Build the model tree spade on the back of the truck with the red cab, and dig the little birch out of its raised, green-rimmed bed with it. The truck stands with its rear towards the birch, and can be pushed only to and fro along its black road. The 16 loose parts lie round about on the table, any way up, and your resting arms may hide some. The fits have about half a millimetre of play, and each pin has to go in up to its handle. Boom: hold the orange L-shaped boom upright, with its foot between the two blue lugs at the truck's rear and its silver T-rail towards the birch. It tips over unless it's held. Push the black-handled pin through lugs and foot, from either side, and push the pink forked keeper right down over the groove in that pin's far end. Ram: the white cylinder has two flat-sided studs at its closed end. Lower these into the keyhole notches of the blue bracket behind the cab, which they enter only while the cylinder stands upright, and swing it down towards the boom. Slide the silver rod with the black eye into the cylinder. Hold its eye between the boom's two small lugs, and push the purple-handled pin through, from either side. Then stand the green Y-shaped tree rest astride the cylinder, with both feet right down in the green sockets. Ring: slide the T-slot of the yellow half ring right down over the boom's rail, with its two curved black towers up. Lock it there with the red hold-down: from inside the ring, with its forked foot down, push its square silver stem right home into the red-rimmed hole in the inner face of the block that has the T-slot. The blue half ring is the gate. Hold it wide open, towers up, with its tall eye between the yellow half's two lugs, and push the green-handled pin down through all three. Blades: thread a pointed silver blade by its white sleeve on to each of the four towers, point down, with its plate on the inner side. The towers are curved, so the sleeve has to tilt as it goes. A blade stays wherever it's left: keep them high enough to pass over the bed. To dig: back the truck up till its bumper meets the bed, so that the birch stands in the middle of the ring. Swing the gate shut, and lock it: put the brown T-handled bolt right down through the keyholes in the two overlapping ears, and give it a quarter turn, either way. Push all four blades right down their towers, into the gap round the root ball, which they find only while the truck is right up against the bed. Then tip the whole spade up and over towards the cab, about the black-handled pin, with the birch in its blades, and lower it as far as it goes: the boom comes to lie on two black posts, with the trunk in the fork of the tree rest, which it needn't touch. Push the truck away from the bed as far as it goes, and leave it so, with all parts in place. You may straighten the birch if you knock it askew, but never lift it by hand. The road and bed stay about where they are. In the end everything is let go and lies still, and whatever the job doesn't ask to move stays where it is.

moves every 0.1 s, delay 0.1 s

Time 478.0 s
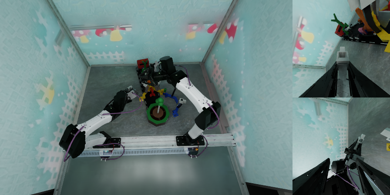C562 R487661367408538511538592496060 L464695371518533593550578462022

R487516502 L502453490524498506490
R492511505 L498456491522496504490
R494511505 L497461490519495504490
R494512504 L498465489517495503490
R494512503 L499468489515495502490
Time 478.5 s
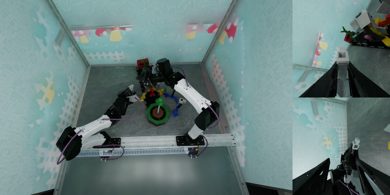C562 R485663366409540512539592495060 L467685367519513597541589480022

R494512503 L498470491513495500490
R494512503 L498473492511495500490
R494512503 L497476493510496500490
R494512503 L496478494509496499490
R494512503 L498480494508496499490
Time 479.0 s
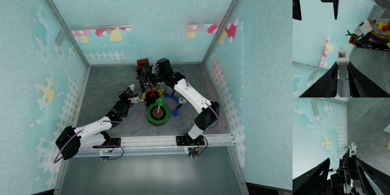C562 R485663366409540512539592495060 L470680364517505598538592489022

R494512503 L500481494506497498490
R494512502 L501482495505497498490
R495510502 L499485497504497498490
R497508502 L497485499504497498490
R498507503 L497485500504497497490
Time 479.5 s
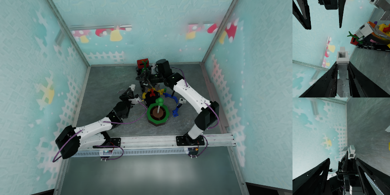C562 R484664366409539512539592496060 L471678362517501599537593492022

R498507503 L497485500504498497490
R498507503 L497485500504498497490
R499508503 L498486500504498498490
R499508502 L498486500504498498490
R499508502 L498486500504498497490
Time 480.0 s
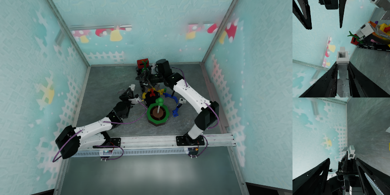C562 R484664366409539512539592496060 L470677362516501599537593493022

R499507502 L498487500503498497490
R499507502 L498487500503498498490
R499506502 L498488500503498498490
R498506502 L498488500503498498490
R498506502 L498488500503498498490
R499506502 L498488500503498498490
R499506502 L498488500503498498490
R498506502 L498488499503498498490
R498506502 L499489500503499498490
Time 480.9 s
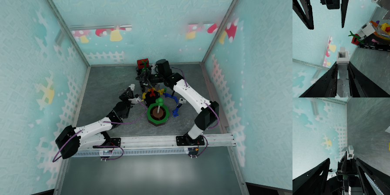C562 R484664366409539512539592496060 L470677362515500599537593494022

R498506502 L500490500502499498490
R499506502 L500491500502500498490
R499506502 L500492500
R499506502 L500492500
R499505502 L500492500
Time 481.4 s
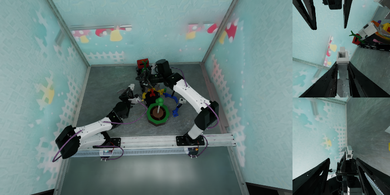C562 R484665366409540512539592496060 L470676362514499599537593496022

R499505502 L500492500
R499505502 L500492500
R499504502 L500492500
R499504501 L500492500
R499504501 L500492500
R499504501 L500492500
R499504501 L500494500
R499504501 L500496500
R499504501 L500497500
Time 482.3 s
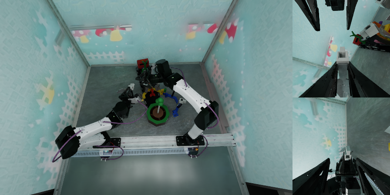C562 R484665366409540512539592496060 L470675362514498599538592496022

R499503501 L500497500
R500502501 L500497500
L500497500
L500497500
hold
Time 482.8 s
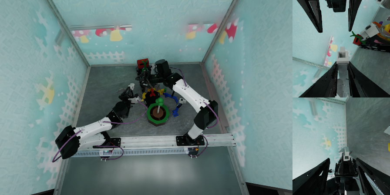C562 R483666367409540512540592495060 L470675362514498599538592496022

hold
hold
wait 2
R493506501500500501491
R486512502500500501491
R480518503500501501481
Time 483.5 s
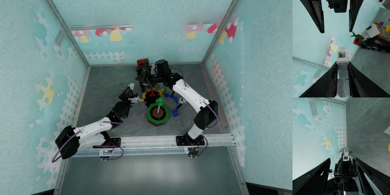C562 R483666367409540512540592495055 L470674362514497599539592497022

R478519503500501501487
R483513504501501501491
R486506505
R488502505502502502500
R490501504
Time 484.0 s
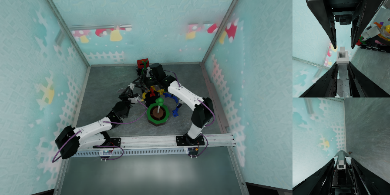C562 R476673367409540511540592494039 L470674362514497599539592497022

R491501503
R491502503
R491503503
R490502502
R490501502
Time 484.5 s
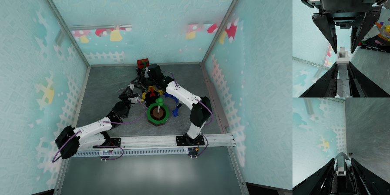C562 R473675368409540512539592494039 L470674362514497599539592497022

R492497502
R495495502
R497492502
R497492502
R498492502
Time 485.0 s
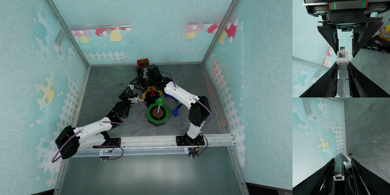C562 R471677368409540512540592494039 L470674362514497599539592497022

R498492502
R498492502
R498492502
R497492502
R497492501
R498492501
R498492501
R498492501
R498492501
R498492501
R498492501
R498493501
R499495501
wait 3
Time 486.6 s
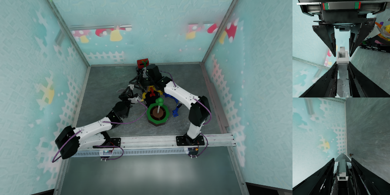C562 R471675368409539513539592495039 L470674362514497599539592497022

R500500500500500500462
R500500500500500500462
R500500500500500500478
R500501499500499500490
R500501500500499500490
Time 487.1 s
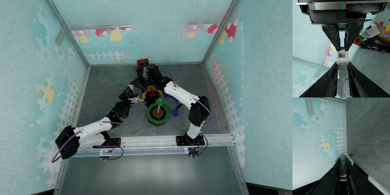C562 R471675368409539513538592495011 L470674362514497599539592497022

R500501500499499500490
R500501499
R501501499
R501501499
hold
L500501500500500500526
L500501500500500500526
L500500500500500500524
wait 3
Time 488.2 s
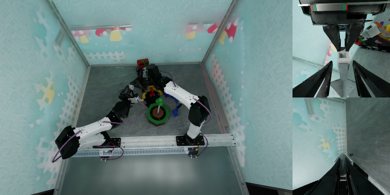C562 R471675368409539513539592495012 L470674362514497599539592497046

hold
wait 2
L499501493
L498502487
L497503478
L495508472
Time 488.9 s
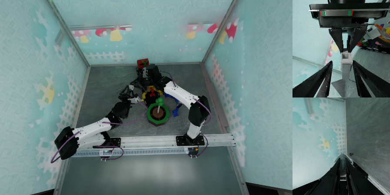C562 R471675368409539512539592495012 L470672361515496599540592498046

L494509465497499503500
R501501502 L493505461496499503500
R501501502 L493509473495498505500
R508492511500505497490 L494507489492502503500
R514484519499508495490 L497501504490507500500
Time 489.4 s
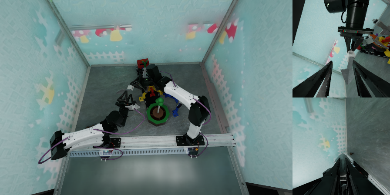C562 R470675367408539510538592494012 L470665347520491598547588498046

R524476525498511493490 L500499510488511497500
R533475530497512492490 L504499509488515494500
R539484529495512490490 L508507507488517493500
R543493523493510487490 L511516505486518494505
R545499516492508486490 L512518504485518493505
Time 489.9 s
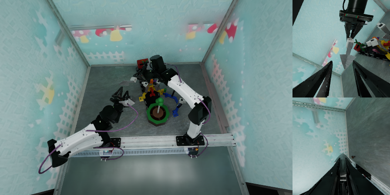C562 R477663375411541520540591491011 L465658349524495597555583491046

R548500511492507485490 L511515502485518492500
R537504506494505488490 L510512499488515493500
R539506501493503488490 L509512497488515493500
R541509496493501487490 L508514496487515492500
R548507495492501486490 L504513497486514491500
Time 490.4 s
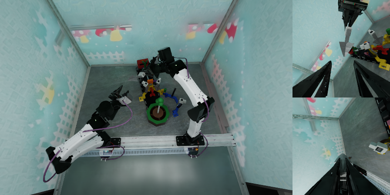C562 R492658380419554525550584481011 L465660351538502592560575473051

R539506496494501489490 L505510497488512492500
R539512489493499487490 L506510494487512492500
R539519483492498485490 L506511493486513491500
R544520481491497483490 L502511493485513489500
R548525480492499479490 L500511491483513487505
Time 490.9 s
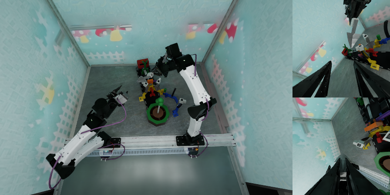C562 R504657379426563523559577477011 L464660351547506588564567461051

R548530478492499476490 L501512487481515485505
R536529480493499479490 L504512487483514488500
R535529481494500477490 L504512484482515486500
R536528482496502475490 L503513482480516485500
R540529483497505472490 L500513479478516482500
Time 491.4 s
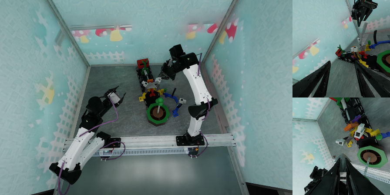C562 R517664374441579518574561473012 L461660349557510582568550447055

R541528483498506470490 L499511476477516480500
R543522484501507470490 L502511472476518479505
R543517485502507471490 L503512471476518479505
R544515487503508472490 L504514472476518480500
R544513489503509473490 L505516472477517481500
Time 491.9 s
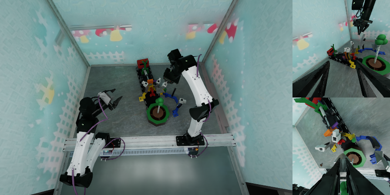C562 R531674371472594521588534466012 L456661343568510573570522432059

R535510491502507480490 L506517478481514486500
R531509492501507483490 L506520482483512488500
R529508493500506485490 L505524486483511489500
R528508492500506486490 L502526489484509490500
R523505493500504489490 L502523492486507492500
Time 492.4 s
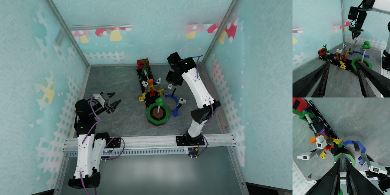C562 R540677370492597525591517462012 L455661337577507564564505423060

R521504492499504491490 L503521493488506494500
R519503493499503493490 L503520495490505495500
R519505492498503493490 L501522497490504496500
R520506492498503493490 L499524499490503496500
R520504493499503493490 L500521499491503496500
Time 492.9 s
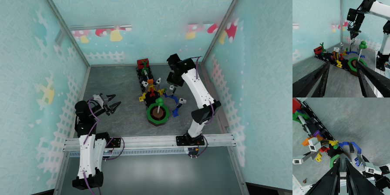C562 R543679369499597524591511460012 L455663335579506561561498421060

R520504493499503494490 L501519499491503496500
R519503494499502494490 L502517499492503497500
R517502495499502495490 L501515499493503497500
R515502496499502495490 L501515500494502498500
R514501495499501496490 L501515500494502498500
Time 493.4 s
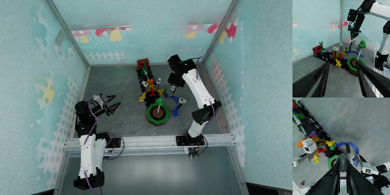C562 R545680369501597523591509459012 L455664335579506560561496421060

R513501495499501496490 L501515500493502498500
R513501495499501496490 L501516501493502498500
R512501495499501496490 L501516501493502498500
R512501495499501496490 L501516501493502498500
R512501495499501496490 L501516501493502498500
R512501495499501496490 L501516501493502498500
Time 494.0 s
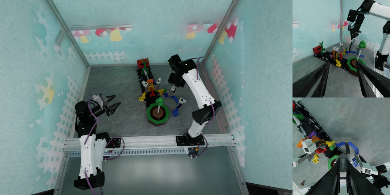C562 R546680369501597523591509458012 L455664335579506561561496421060

R512501495499501496490 L501514501494502498500
R511501495499501496490 L501510501495502498500
R508500495500500497490 L501506500496501498500
R505500496 L500503501497501499500
R503501496 L500503501
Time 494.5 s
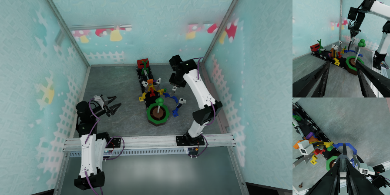C562 R548681368504597523590506458012 L455668335581507559559492420060

R502501498 L500503501
L500503501
L500503501
L500503501
L500503501
